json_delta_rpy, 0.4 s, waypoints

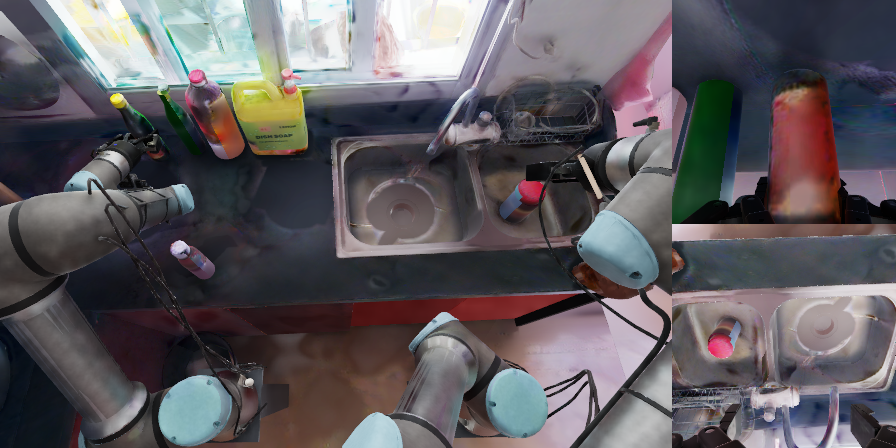R 373 -360 412, 46 2 -89, 1 100 3, 87. L 706 566 129, 88 -6 -47, 7 100 0, 52. Camera 38 22 987, 40 1 -92, -2 -100 -2

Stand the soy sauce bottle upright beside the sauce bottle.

{"left": {"position": {"x": 39.3, "y": -5.9, "z": -14.0}, "rotation": {"roll": -0.7, "pitch": 1.0, "yaw": 0.0}, "grip": 0.15}}
